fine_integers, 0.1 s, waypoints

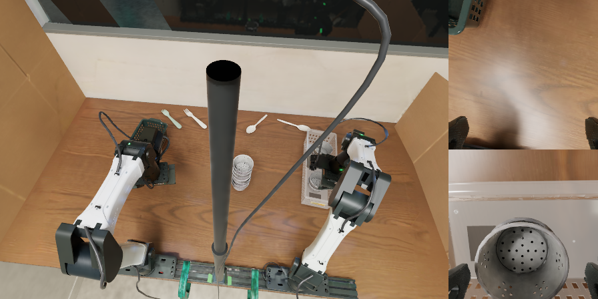R 370 -363 76, 3 22 -98, 99 -13 0, 91. L 240 244 177, 15 5 -99, 23 -97 -1, 92. Camera -112 -8 930, 56 4 -83, 9 -100 2
36990,-36324,7647,-22431,-19652,-2475,9095,23955,24368,17682,-30811,-3550,-2477,9159

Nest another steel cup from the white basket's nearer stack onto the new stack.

36514,-36118,6233,-22341,-19590,-2259,8670,23969,24319,17738,-30856,-3486,-2446,9202
